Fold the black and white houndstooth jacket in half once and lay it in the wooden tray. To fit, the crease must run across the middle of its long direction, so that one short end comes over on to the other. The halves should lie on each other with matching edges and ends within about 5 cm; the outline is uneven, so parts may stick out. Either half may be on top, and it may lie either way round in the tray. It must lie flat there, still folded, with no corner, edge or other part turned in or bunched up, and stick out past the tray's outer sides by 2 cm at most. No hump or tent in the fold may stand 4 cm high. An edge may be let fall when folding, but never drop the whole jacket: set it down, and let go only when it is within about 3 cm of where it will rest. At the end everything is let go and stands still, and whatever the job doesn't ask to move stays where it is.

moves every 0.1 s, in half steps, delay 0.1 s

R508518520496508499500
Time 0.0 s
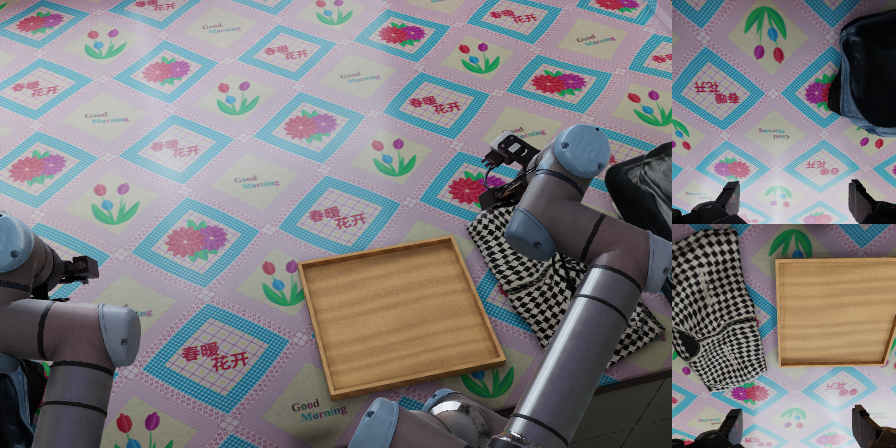C548 R577769505488587548403500477088 L389768458490587548402501479088

R515536540492518500500
R529570580484534498495
R540600612478548499495
R549622636474558498492
R552636651472566498490
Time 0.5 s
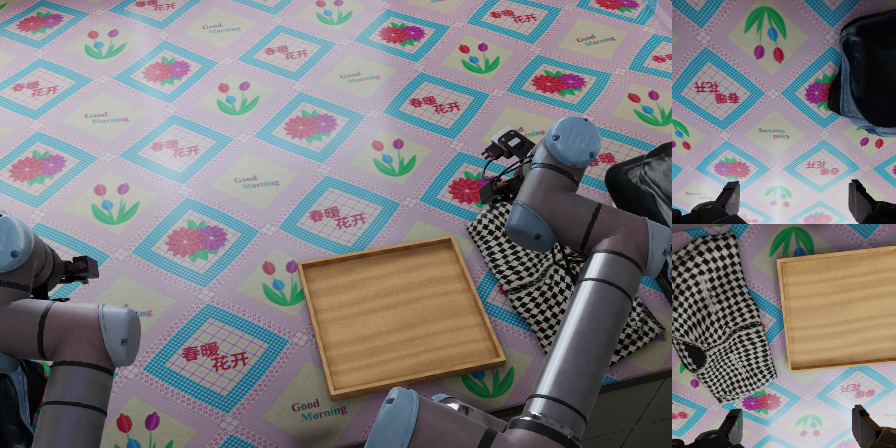C548 R581776513494589544401499488085 L389768458490587548402501479088

R554642658470568497494
R555642662470570495494
R555644664468570495493
R557646665468570495495
R557648665468570497493
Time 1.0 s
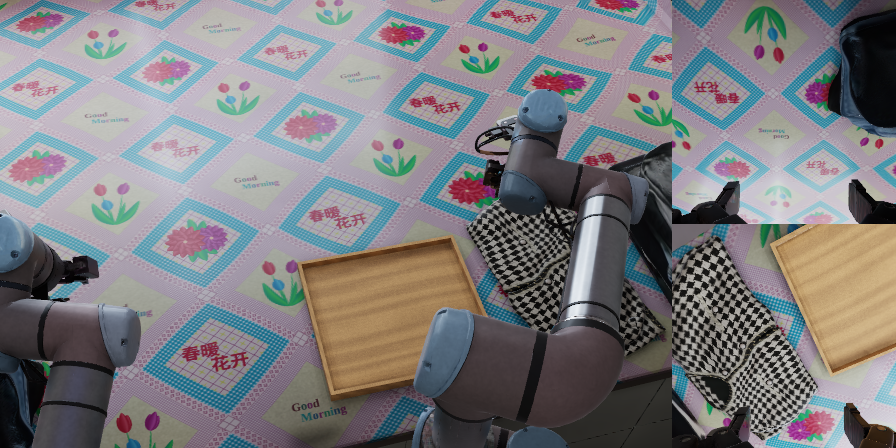C548 R590799538509596527404502527077 L389768458490587548402501479088

R557648665468572497493
R557648665468572497494
R555648662468572497494
R555648662468570497494
R555650662468570497494
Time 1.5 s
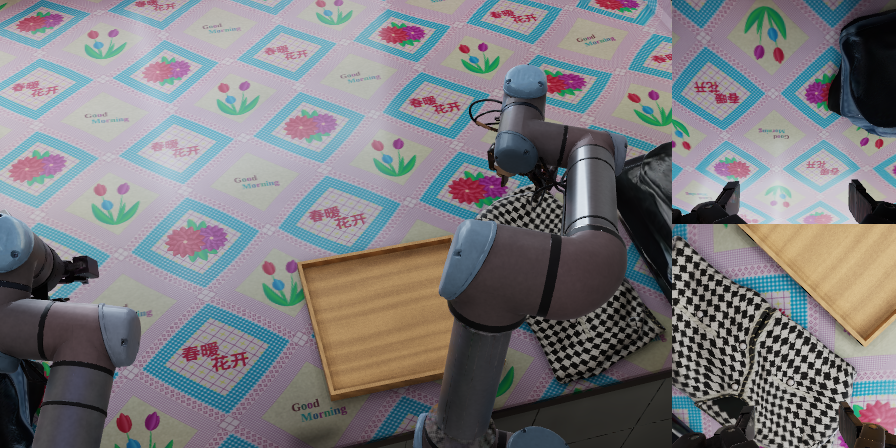C548 R598819561516598507418509557069 L389768458490587548402501479088

R555650662468570497493
R555650662466570496493
R551652655466570496493
R548654650466570496493
R538652632474556496500
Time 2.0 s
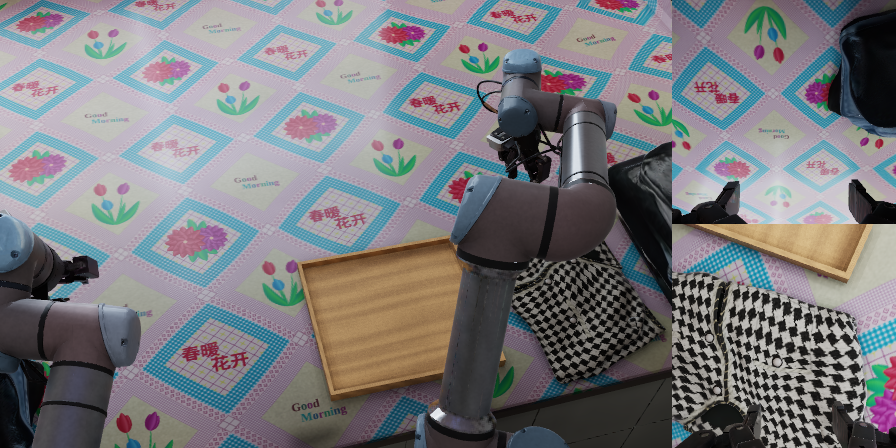C548 R606840585516598484444522580061 L389768458490587548402501479088

R529650615480544497500
R514638589488528497500
R503626568494516499500
R497602549496508499500
R492582535
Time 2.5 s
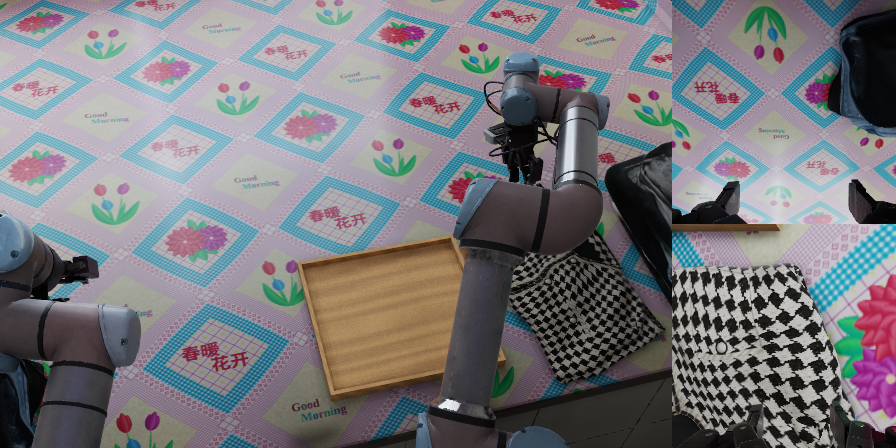C548 R610863602513595472462531587057 L389768458490587548402501479088

R493556523
R495536513
R496520507
R497512503
R498506502
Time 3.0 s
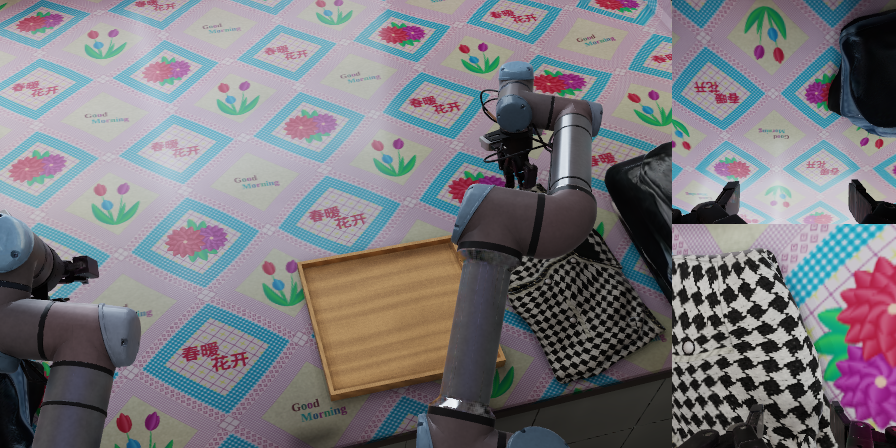C548 R610869605513595471463531587057 L389768458490587548402501479088

R498504502
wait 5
R502500500
R503500503
R503502503
R505502503
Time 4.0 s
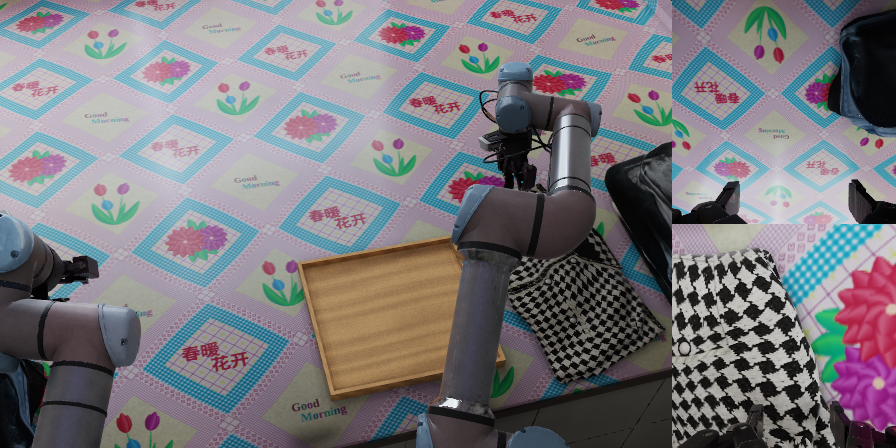C548 R609870606512595471463531587057 L389768458490587548402501479088

R505504503
R507504504
R507504504
R507504504
R507504504
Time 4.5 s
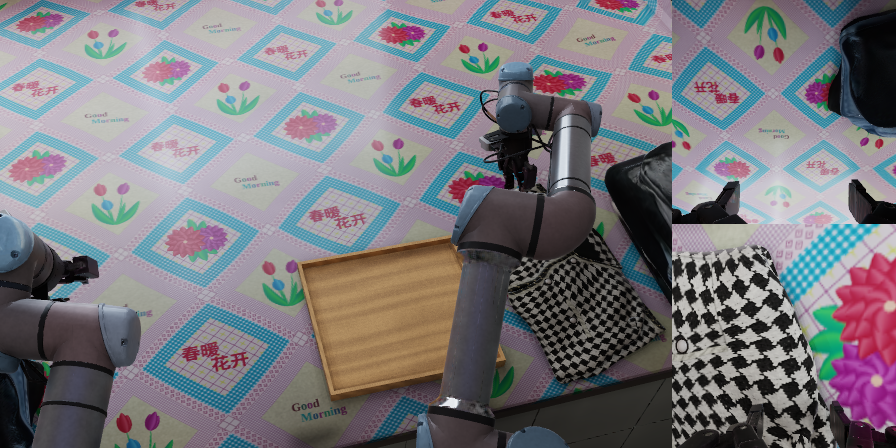C548 R610870606512595471463531587057 L389768458490587548402501479088

R507504504
R507504504
R507504504
R507504504
R507504504500500502500
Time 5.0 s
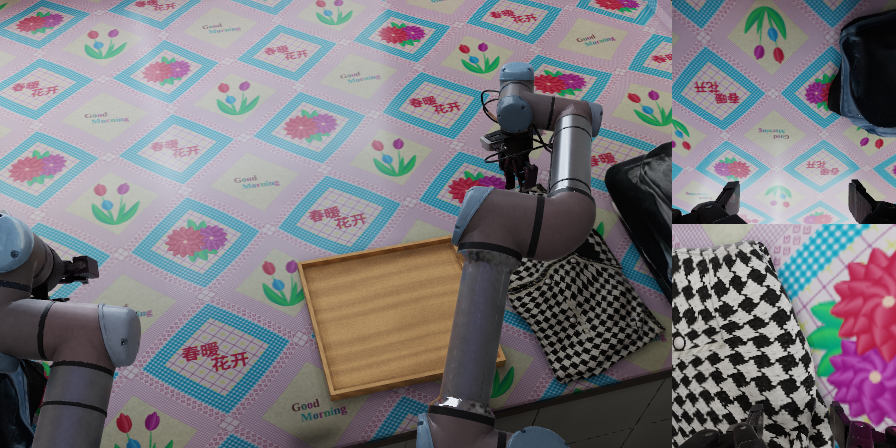C548 R610871607512595471463531587057 L389768458490587548402501479088

R507504504
R506504501
R504506501
R502506500
R502508500
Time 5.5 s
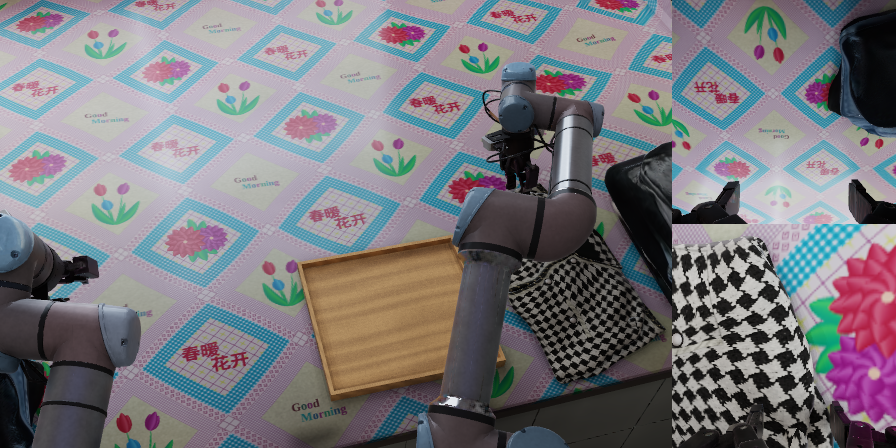C548 R611872607512595471463531587057 L389768458490587548402501479088

R502508500
R502508500
R502508500
R502508498
R502510498
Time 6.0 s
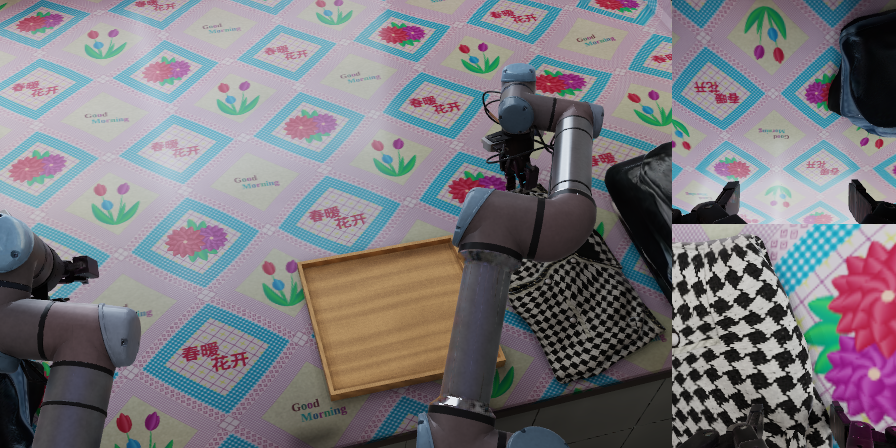C548 R611872608512595471463531587057 L389768458490587548402501479088

R502510498
R502510498
R502510498
R502510498
R502510498
